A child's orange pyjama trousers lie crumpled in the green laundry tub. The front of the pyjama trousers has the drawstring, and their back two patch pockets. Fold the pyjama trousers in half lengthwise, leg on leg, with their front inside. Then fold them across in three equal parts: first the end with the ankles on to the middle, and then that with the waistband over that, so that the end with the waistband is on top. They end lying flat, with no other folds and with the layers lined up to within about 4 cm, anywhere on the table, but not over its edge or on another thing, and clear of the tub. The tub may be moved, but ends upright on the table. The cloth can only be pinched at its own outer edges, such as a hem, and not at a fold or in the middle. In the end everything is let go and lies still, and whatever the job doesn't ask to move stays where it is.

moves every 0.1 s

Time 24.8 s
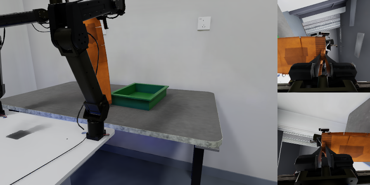C514 R440453466420497560512597520012 L435456465588496452485403480012

hold
hold
hold
hold
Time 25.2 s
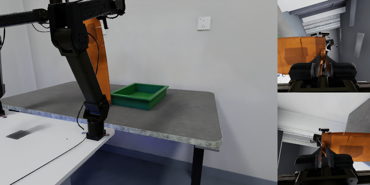C514 R440453466420497560512597520012 L435456465588496452485403480012

hold
hold
hold
hold
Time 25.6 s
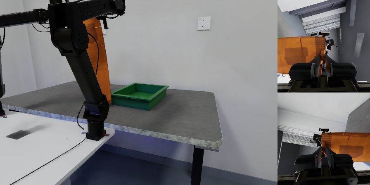C514 R440453466420497560512597520012 L435456465588496452485403480012

hold
hold
hold
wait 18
R494503502500498500490 L494504502500499500490
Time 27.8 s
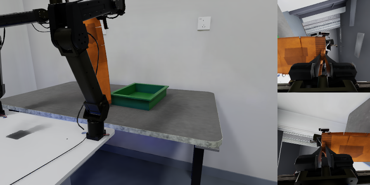C514 R440453466420497560512597520012 L435456465588497452485403480012

R489507504500497500490 L489507504500497500490
R481513509500495500490 L480511508500494499490
R476516514500495499490 L474513511500493499490
R466518519500493500490 L464514516500490499490
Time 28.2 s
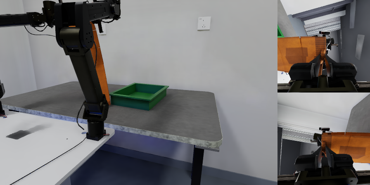C514 R431457469415497552509597520012 L426461468591497458487403479012

R459518522500491500490 L457515518499488499490
R453525525499491500490 L451522521499488501490
R450532527499493500490 L448529523499489503490
R450540527499496501490 L449539523499491506490
